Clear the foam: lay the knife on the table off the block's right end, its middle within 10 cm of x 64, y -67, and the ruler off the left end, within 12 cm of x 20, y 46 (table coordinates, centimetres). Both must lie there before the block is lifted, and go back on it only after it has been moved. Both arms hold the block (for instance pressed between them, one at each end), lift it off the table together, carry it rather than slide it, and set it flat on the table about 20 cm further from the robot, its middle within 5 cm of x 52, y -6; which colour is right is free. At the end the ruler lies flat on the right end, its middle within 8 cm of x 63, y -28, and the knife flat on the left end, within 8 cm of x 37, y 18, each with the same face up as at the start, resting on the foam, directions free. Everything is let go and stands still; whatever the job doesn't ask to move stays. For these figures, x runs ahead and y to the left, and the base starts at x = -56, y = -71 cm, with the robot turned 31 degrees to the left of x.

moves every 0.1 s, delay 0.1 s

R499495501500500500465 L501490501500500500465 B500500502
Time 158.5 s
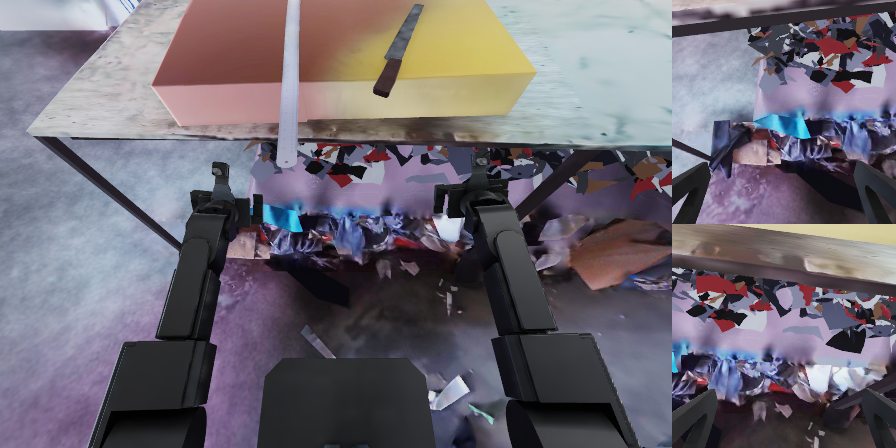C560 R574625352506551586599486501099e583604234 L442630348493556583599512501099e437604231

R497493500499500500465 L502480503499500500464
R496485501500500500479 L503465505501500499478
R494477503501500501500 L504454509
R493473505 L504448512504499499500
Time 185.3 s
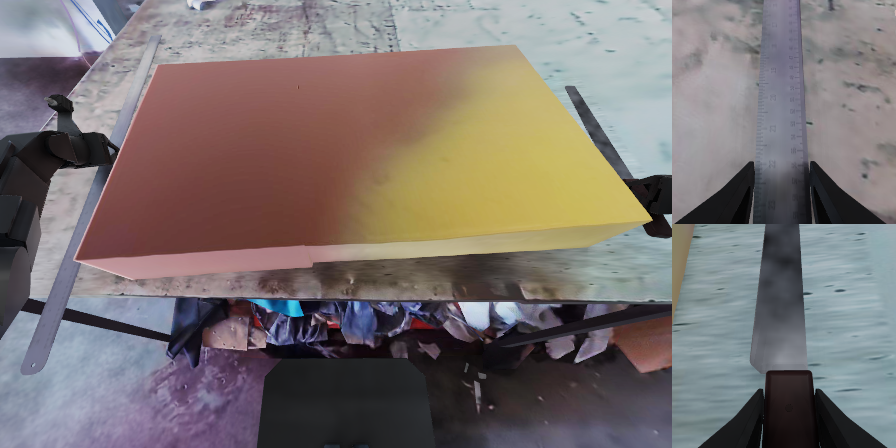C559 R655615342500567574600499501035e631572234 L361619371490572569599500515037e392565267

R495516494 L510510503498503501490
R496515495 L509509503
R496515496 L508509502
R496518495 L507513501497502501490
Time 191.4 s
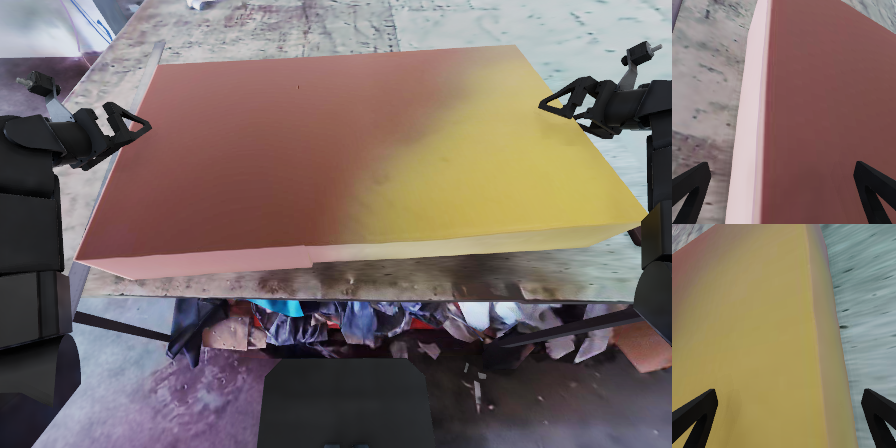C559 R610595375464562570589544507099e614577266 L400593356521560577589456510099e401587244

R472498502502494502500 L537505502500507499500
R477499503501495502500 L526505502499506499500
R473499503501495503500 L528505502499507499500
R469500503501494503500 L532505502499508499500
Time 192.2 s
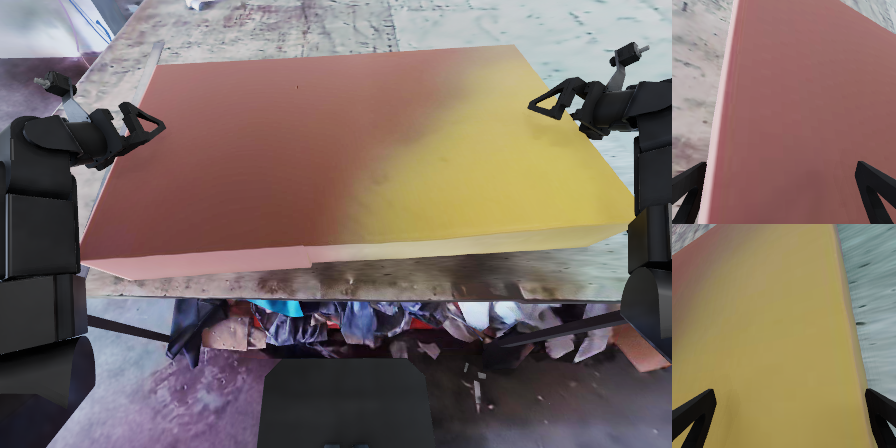C559 R607594375462561569589545509102e612579265 L405593356523560577589455508101e403588245

R456502505502491504500 L545506503500510497500
R453502505502491504500 L548507503500511496500
R453503505501491504500 L549506503500511496500
R453503505501491504500 L548506504500511496500
R453502505502490504500 L548507503500510496500
R453502505502490504500 L548507503500510496500
R453503505502491504500 L548507503500511496500
R453503505501491504500 L548507503500511497500
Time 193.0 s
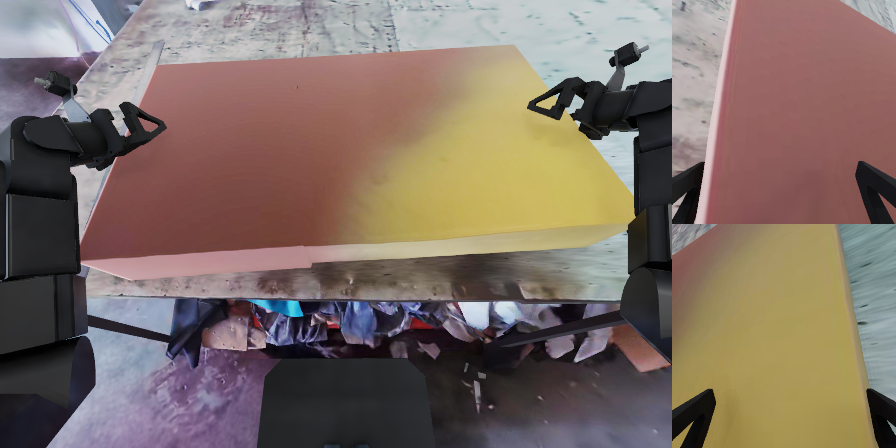C559 R607594375462561569589545509102e612579265 L405593356523560577589455507101e403588245

R453503505501491504500 L548507503499510496500
R453503505502491504500 L548507503499510496500
R453502505502491504500 L548506504500511497500
R454494506503491504500 L548496505501511497500
R454486507504491504500 L548486506502511497500
R454474509506491503500 L549473508505511498500
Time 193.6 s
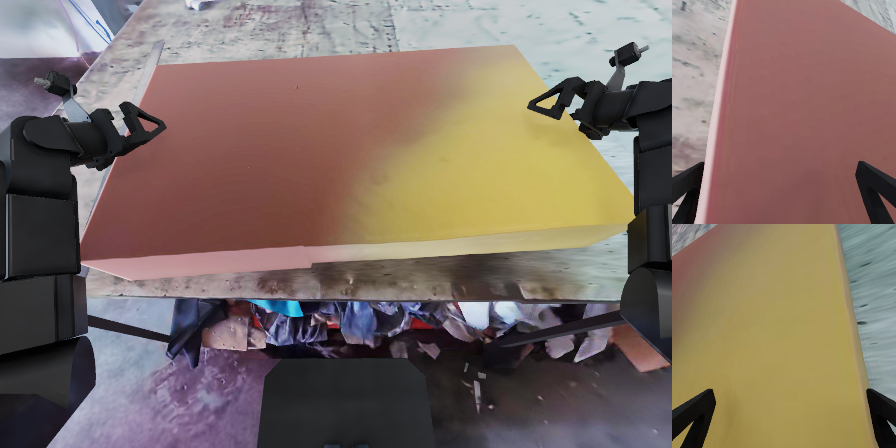C559 R607594375462562569589546508102e612579265 L405593355523560576589455508102e403588245

R454462511509491503500 L549459512508512499500
R454454520510490502500 L549449525510512500500
R453457521511490502500 L548450526511512500500
R453450528512490502500 L549447533511513500500
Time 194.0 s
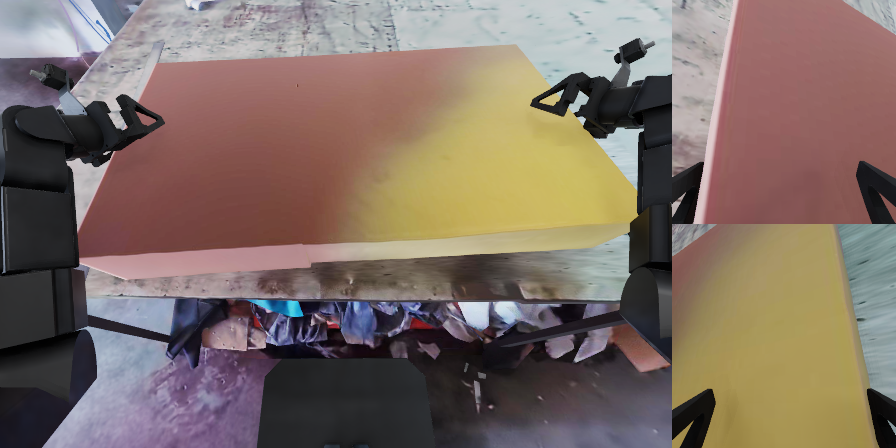C559 R607590375462562569589546507103e612578267 L405586358523559577589455508103e403587249

R452454535510491502500 L550458537508514499500
R451457542508491502500 L549463545507514500500
R448465533508490502500 L547468533507512500500
R446470527508489503500 L546471526506511500500
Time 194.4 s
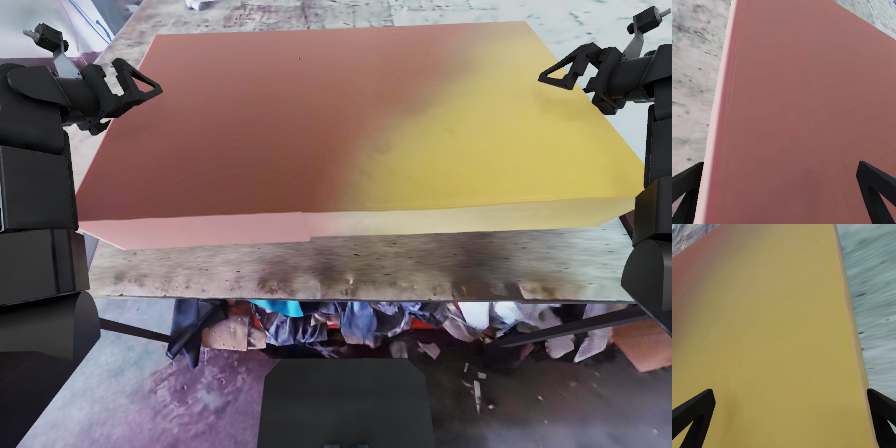C559 R608582383464559572589545507103e611573274 L406580369525558578589455505103e403582259

R448477532507490502500 L546476532506512500500
R449475544506491502500 L546473545507512500500
R448469543507491503500 L546469544507511499500
R451470542508492503500 L547471544507511499500
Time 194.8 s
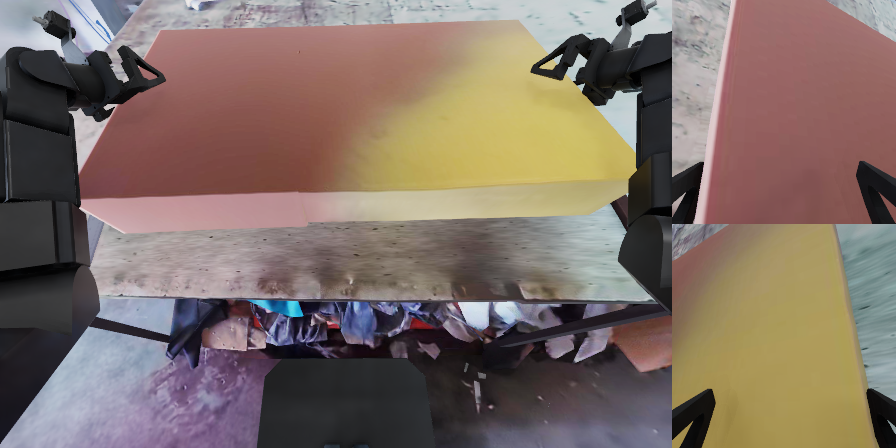C559 R607582391464560572589546506103e610568280 L404580378525558577589455505103e403577267

R455478543508493502500 L548477548507512499500
R455481535506492502500 L548479539506511498500
R455483531505492502500 L545482537506509499500
R456485532507492502500 L544484541507510500500
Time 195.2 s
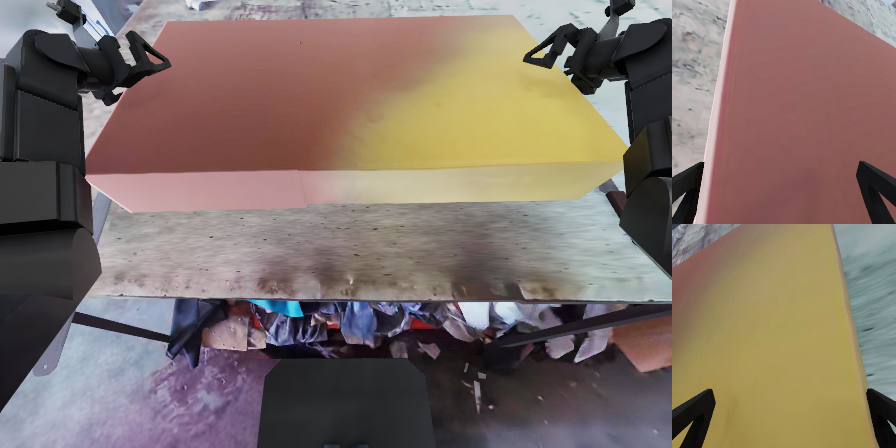C559 R607585399466559573589545505103e608561288 L404582388527557578589455503103e404571275

R456488529507492503500 L543488538506510499500
R457490523506492502500 L543489530506509499500
R459495517504493502500 L541495519504508500500
R462497514502493502500 L539500514502507500500
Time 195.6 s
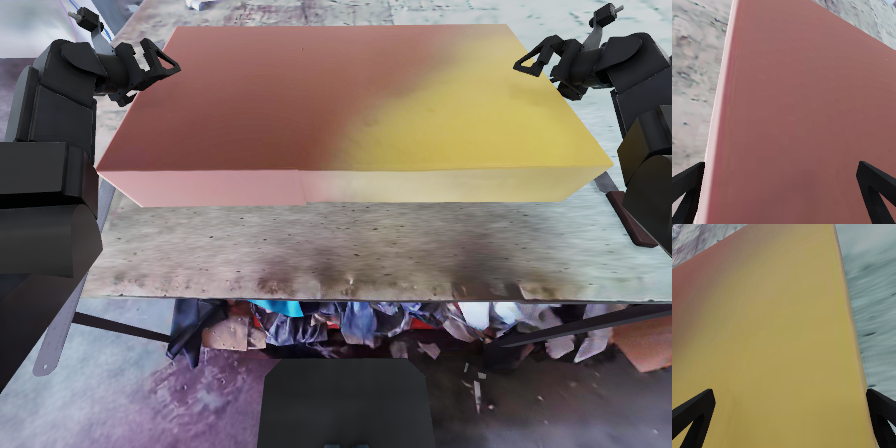C559 R606591402466559573589545505103e607557291 L404590393527559576589455503103e405567280

R468501509500494501500 L535500510501507500500
R472508504498495501500 L531506505499507500500
R473511502497495501500 L529510503497506500500
R480509501498497501500 L521509502497504500500
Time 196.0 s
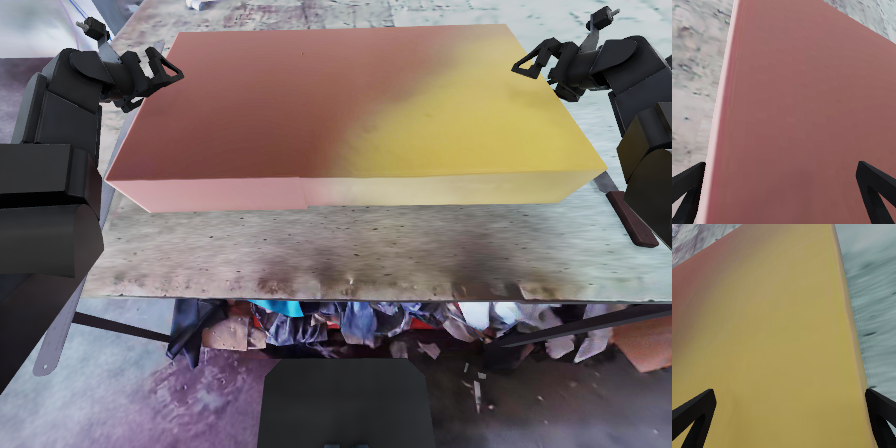C559 R607591403466559573589545505102e607556292 L404591394527558577589455503102e405567280

R485506502498498500500 L515507501498503501500
R489506501 L511505501498502501500
R492506500498498500500 L507505501498502502500
R494505499498499500500 L505506500498502502500
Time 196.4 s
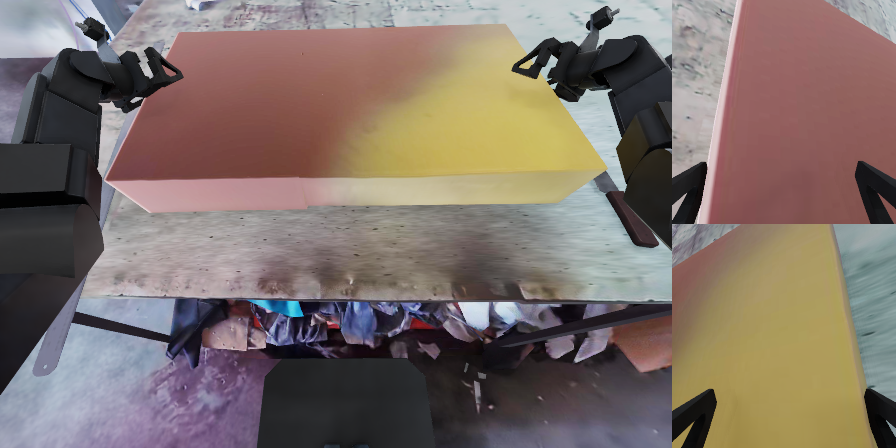C559 R607592403467559573589545504101e607556292 L403591394526559577589455504101e405567280

R497505499 L503505499498501502500
R498505499499500499500 L500504499498501502500
R501503498 L498504498498500503500
R503504497 L495504498498500503500
